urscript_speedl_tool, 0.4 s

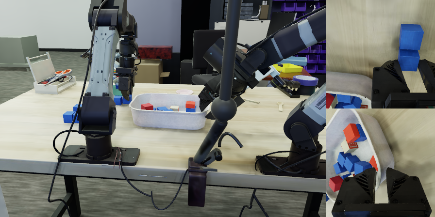R 132 291 731, -25 72 65, 61 64 -47, 17. L -144 313 966, -4 99 -10, 10 11 99, 31. Camera 349, 0 36 93, 100 0 0

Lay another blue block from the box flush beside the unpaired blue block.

speedl(in_tool([0.000, 0.000, 0.000, 0.00, 0.00, 0.00]), a=5) # right
rq_move(212) # right
speedl(in_tool([0.014, 0.002, 0.016, 0.00, 0.00, 0.01]), a=5) # left
rq_move(206) # left
